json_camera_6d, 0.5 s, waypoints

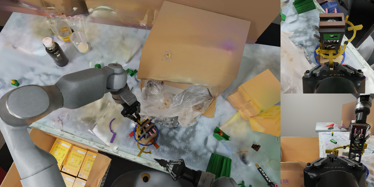R 65 282 938, -89 -32 32, 41 -86 29, 0. L -8 132 1030, 32 65 69, -75 62 -23, 10. Camera 1158, 0 -34 -94
{"right": {"position": [0.065, 0.282, 0.938], "rotation": [-0.186, -0.395, -0.900, 0.414, -0.862, 0.292], "gripper": 0.000}, "left": {"position": [-0.008, 0.132, 1.030], "rotation": [0.582, 0.441, -0.684, -0.746, 0.624, -0.232], "gripper": 0.010}}

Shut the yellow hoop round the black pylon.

{"right": {"position": [0.055, 0.280, 0.942], "rotation": [-0.175, -0.410, -0.895, 0.414, -0.856, 0.311], "gripper": 0.000}, "left": {"position": [-0.008, 0.132, 1.030], "rotation": [0.581, 0.441, -0.685, -0.746, 0.624, -0.231], "gripper": 0.000}}
